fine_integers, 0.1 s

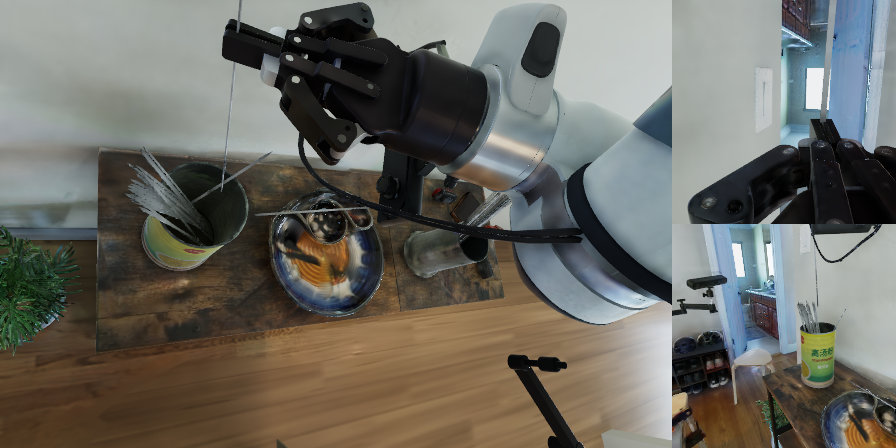R 624 117 544, 30 93 -21, -95 31 1, 4. Camera 447 197 769, 20 -51 -84, -12 -86 49
62392,11700,54397,-10953,15270,8944,354

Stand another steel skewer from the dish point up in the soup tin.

62359,11236,49849,-10998,15235,8931,15
